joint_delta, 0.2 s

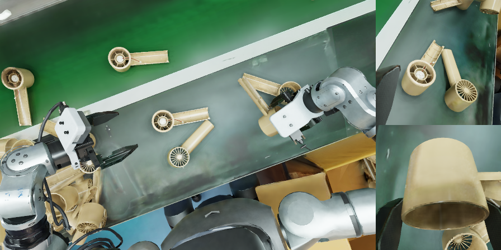R joints -71 -111 72 -20 34 -9 75, 163 -220 121, -18 33 -93, 96 25 -10, 58. L joints -60 81 -18 -6 -68 62 -68, 250 114 208, 4 -88 -48, -88 -26 40, 80. Camera 222 -10 699, -1 0 -100, -33 -94 0

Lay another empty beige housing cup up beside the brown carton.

R499460486471420564511478 L500500500500500500500501
